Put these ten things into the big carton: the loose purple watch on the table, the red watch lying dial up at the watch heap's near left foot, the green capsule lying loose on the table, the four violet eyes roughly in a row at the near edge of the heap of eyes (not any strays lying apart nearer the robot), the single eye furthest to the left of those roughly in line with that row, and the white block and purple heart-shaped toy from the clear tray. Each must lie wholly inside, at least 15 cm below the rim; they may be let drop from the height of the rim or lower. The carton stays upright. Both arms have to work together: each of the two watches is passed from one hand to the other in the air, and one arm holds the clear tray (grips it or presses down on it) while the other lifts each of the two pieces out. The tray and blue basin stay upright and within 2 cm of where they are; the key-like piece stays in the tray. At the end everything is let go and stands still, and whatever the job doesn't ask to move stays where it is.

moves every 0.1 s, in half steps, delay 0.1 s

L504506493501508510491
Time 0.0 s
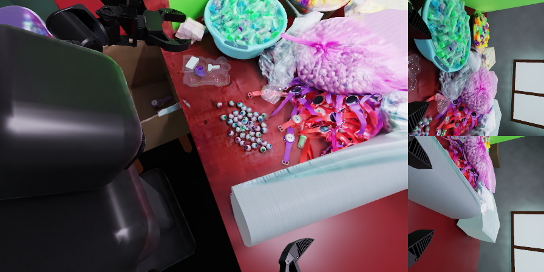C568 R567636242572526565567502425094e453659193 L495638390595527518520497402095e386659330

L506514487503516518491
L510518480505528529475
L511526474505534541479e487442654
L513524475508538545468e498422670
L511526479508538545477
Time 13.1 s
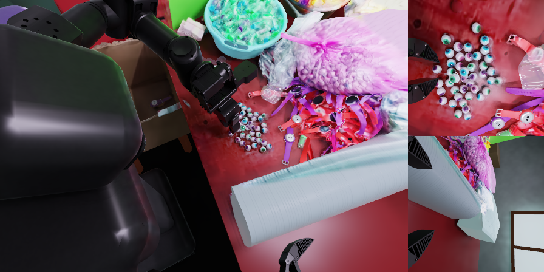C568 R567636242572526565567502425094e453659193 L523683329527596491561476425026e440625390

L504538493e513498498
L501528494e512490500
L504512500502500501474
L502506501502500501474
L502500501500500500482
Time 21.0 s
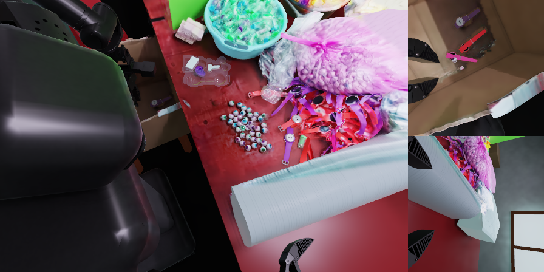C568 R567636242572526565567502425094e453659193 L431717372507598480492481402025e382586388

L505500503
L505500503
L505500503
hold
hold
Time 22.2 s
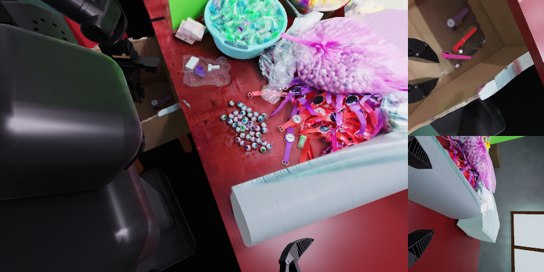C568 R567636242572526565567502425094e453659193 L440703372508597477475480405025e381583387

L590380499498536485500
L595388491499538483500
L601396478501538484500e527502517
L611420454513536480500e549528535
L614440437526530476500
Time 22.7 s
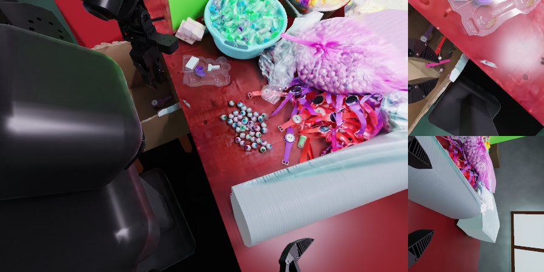C568 R567636242572526565567502425094e453659193 L465677368514596476445487418025e388585389

L611464411530528474500
L616478405531528472500
L610488399530528474500
L617488398532526475500e732560502
L624490391537528474500e749510478
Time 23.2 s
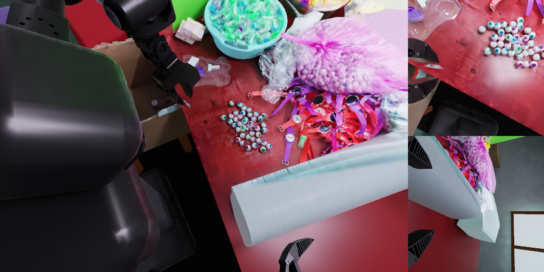C568 R567636242572526565567502425094e453659193 L489672348530595494432517429025e422602396

L637490378546534472500e770474451
L646492371551536471500e780446417
L644496378554534470500e765426384
L627512393541524479500e704438372
L603528413523512489500
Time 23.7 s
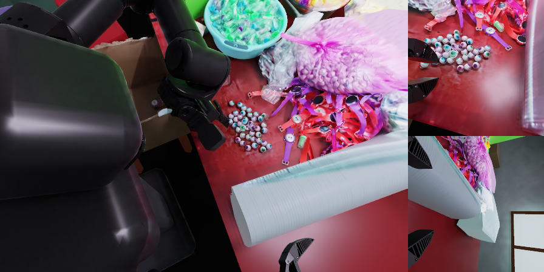C568 R567636242572526565567502425094e453659193 L520672319551585512425551457025e467599383

L575530440509502496500
L553528453e549492441
L524518480e522488472
L509504496
hold
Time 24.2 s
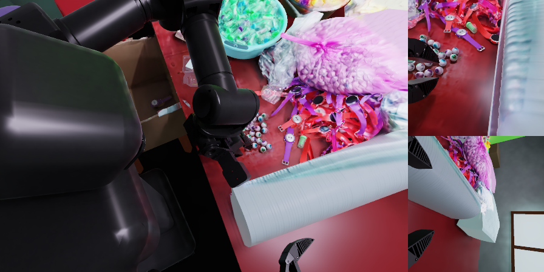C568 R567636242572526565567502425094e453659193 L531676310552584515426554460025e484597367

hold
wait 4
L510524506
L519546514
L518554516
L518548513
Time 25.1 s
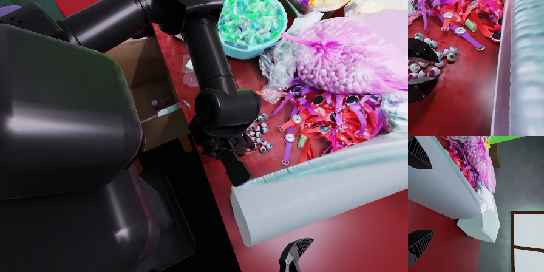C568 R567636242572526565567502425094e453659193 L535682311553584515426554460025e483599367

L514534508e501504498
L507524507e504492498
L507508504500500500475
L502504504500500500475
L501502503500500500482
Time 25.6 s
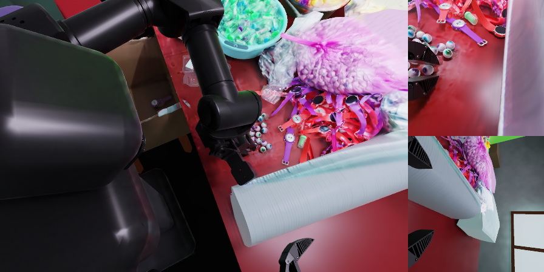C568 R567636242572526565567502425094e453659193 L537688313552584515426553459017e483601367

L499502502500500500486
L499502502500500500486
L499500502500498500486
hold
hold
L489480495
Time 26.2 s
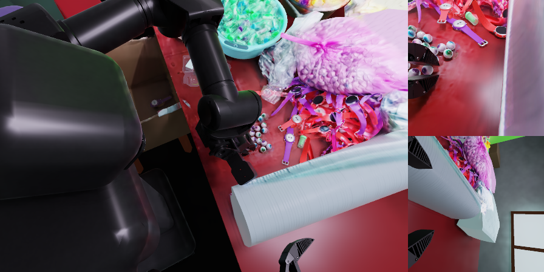C568 R567636242572526565567502425094e453659193 L537688313552584515426553459015e482600368

L475458491
L461428509496502502490
L451414531492502505490
L429430562488500509490
L408452577483500513490
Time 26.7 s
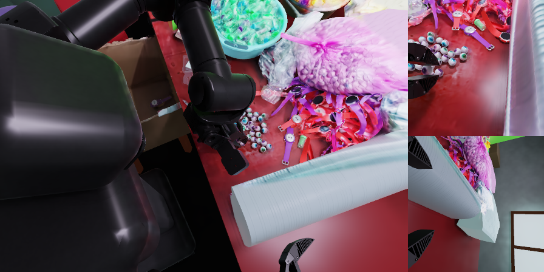C568 R567636242572526565567502425094e453659193 L525674318547588510423546456015e472594378

L396476591481500516490e358490605
L396490588481502516490e337500592
L394496592482500517490
L390496590481500516490
L388498593481500516490e259500520
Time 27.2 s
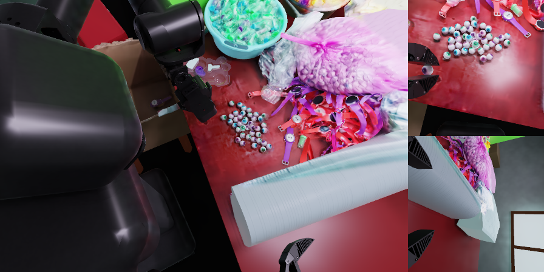C568 R567636242572526565567502425094e453659193 L500672341533594495417526450015e433593396

L376498597478500520490e233510483
L360502604476500523490e221522445
L341508613474500526490e231518411
L324530612477502530490e266504395
L320552608478500531490e325488399
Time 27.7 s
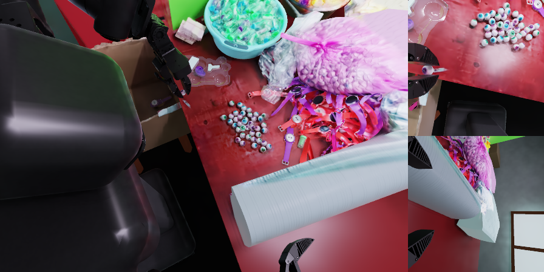C568 R567636242572526565567502425094e453659193 L475672361519595477414505449015e389594391

L349582573491494523490e396474424
L388596544502496508490
L402610514504498505490
L406618503506496506490
L412616495503498507490
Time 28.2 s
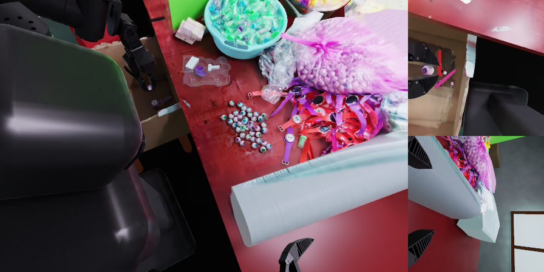C568 R567636242572526565567502425094e453659193 L448694373511597478415498447015e368591378

L413614496503500507490e522488521
L433590498e528492527
L445568494501500506490
L473534498502498504514
L490512496499500502512
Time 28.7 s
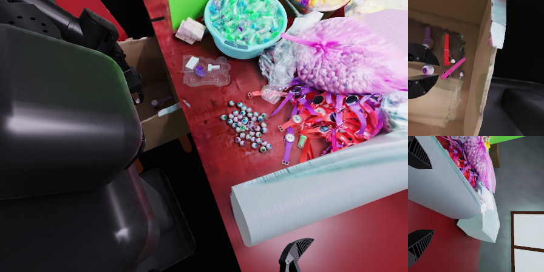C568 R567636242572526565567502425094e453659193 L431717373507598481415496447015e371590381

L503500499501500498510
hold
hold
hold
hold
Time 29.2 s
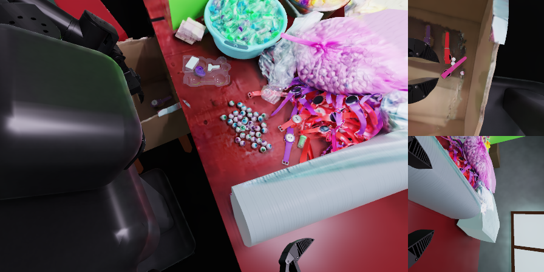C568 R567636242572526565567502425094e453659193 L431717373508598481415497447025e371590381

L516480501498498499500
L529458499496498500500
L560422502495498497500
L576400502496496495500
L589386504495496492500
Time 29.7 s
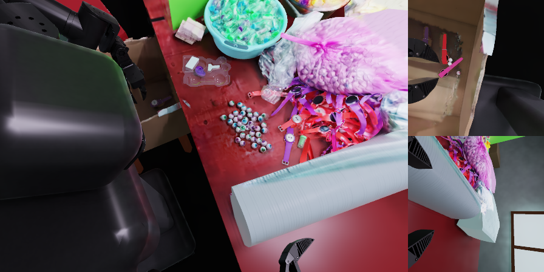C568 R567636242572526565567502425094e453659193 L439704372508597477417494445025e370589380

L589382504494496494500e506490506
L599386496494498494500e524496522
L602394483496498495500
L610414462506498490500
L617432448516498482500
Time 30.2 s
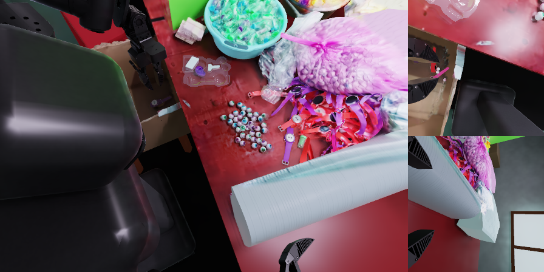C568 R567636242572526565567502425094e453659193 L462678368512596474420494440025e379590385

L617456422522500480500
L614472415523500481500
L612482407525502483500
L615486413526500481500
L623488404529498480500e770526498
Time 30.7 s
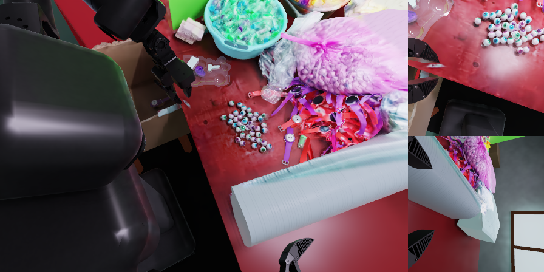C568 R567636242572526565567502425094e453659193 L487673350526596490423515438025e413595397

L634488386530498481500e788508464
L646488367534498479500e798486428
L658486358540496478500e801466390
L661496358537496483500e777468364
L657510369532494487500e736476347
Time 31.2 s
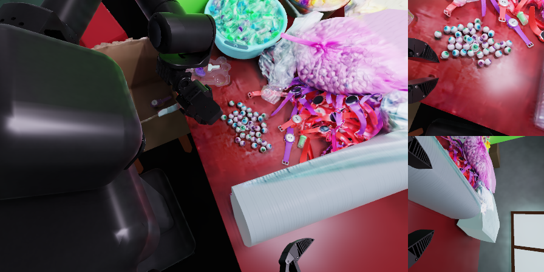C568 R567636242572526565567502425094e453659193 L512673328538592505427533440025e453595391

L617520403521496492500e652490376
L569522446508498498500
L529512483
L510504492
hold
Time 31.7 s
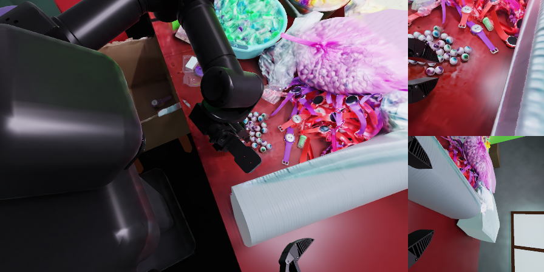C568 R567636242572526565567502425094e453659193 L529676314541590514429541442025e480595372

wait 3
L509526505
L516550512500502500500
L515556514
L513548513
L511534509
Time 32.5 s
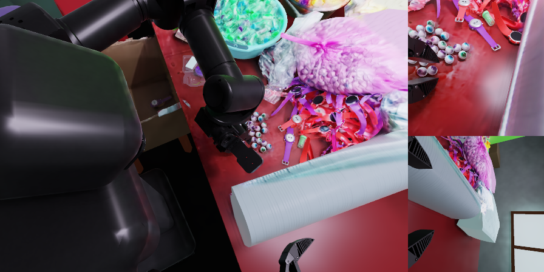C568 R567636242572526565567502425094e453659193 L533685316541590514429541443025e480600371

L506524506
L502512504500500500475
L502504501500500500475
L502500501500500500482e502488501
L502500501500500500485e502488501
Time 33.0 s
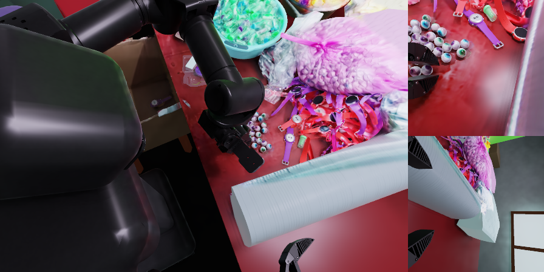C568 R567636242572526565567502425094e453659193 L534689317541590513429541443016e480603371

L501500503501500498485
L500500500500500500485
hold
L489476495
L478450494
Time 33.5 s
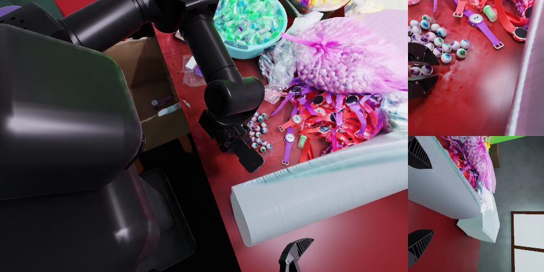C568 R567636242572526565567502425094e453659193 L532688316540591514429540442016e478600374

L462422516494496501490
L446410542489492503490
L422432572481484507490
L400462586477480511490
L388486598474476515490
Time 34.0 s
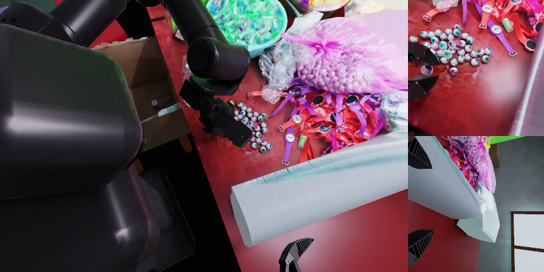C568 R567636242572526565567502425094e453659193 L518673326534594507432530433016e464593385

L385496594472476515490
L387500595473476514490
L384500595474476515490
L384500595474476515490
L386500596474476515490
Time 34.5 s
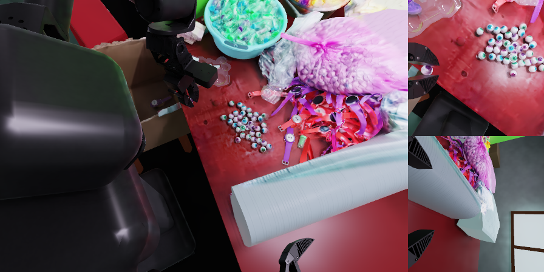C568 R567636242572526565567502425094e453659193 L488672350520597488445501416016e420595399

L381514589473474516490
L375530585471472517490e339474440
L373562565483482513490e367468437
L374588547498492511490
L385610511502498508490
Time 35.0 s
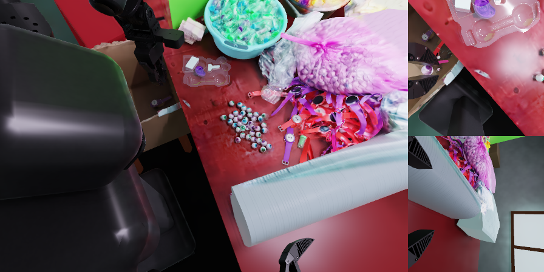C568 R567636242572526565567502425094e453659193 L457683373512596475462481409016e381590388

L398622498503498507490
L403626494503498507490
L404624495505498508490
L422598494503498507490e516500512
L443572490502500504490e519502514
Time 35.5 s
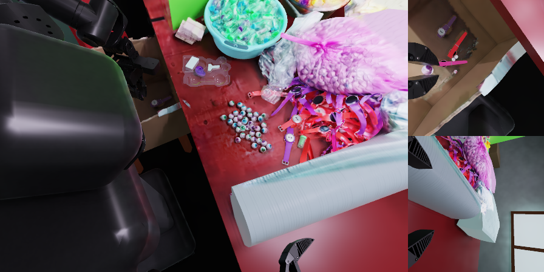C568 R567636242572526565567502425094e453659193 L435712373509598480464485408016e376587384

L470536495501500503514
L489512495499500502511
L503502499498500499509
hold
hold
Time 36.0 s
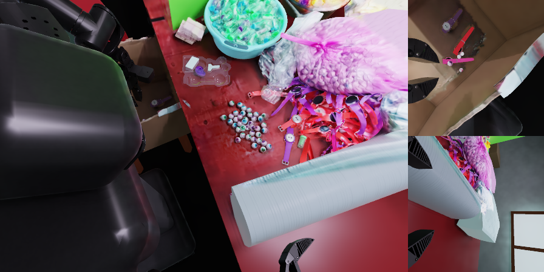C568 R567636242572526565567502425094e453659193 L431717373508598481464485408025e378587386

hold
hold
L519476500498496499500
L533452499497492501500
L564414502496488500500
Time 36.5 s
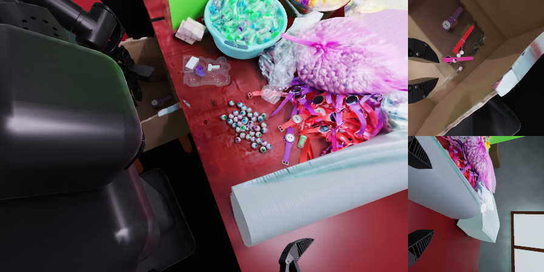C568 R567636242572526565567502425094e453659193 L433714372507598479466483408025e378587386

L583390502494484499500
L597376506495482497500
L597374506494482499500
L610382493495480497500
L618394484495478497500e576520545
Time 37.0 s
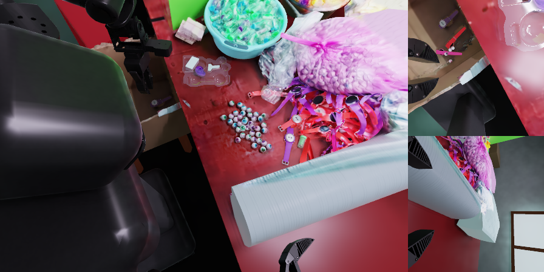C568 R567636242572526565567502425094e453659193 L454685370509596472484474405025e382589388

L625420462506466499500e594526549
L628444445517452503500
L633464415519442507500e611558538
L648470394521434511500e638580536
L648480380521428515500e672600526
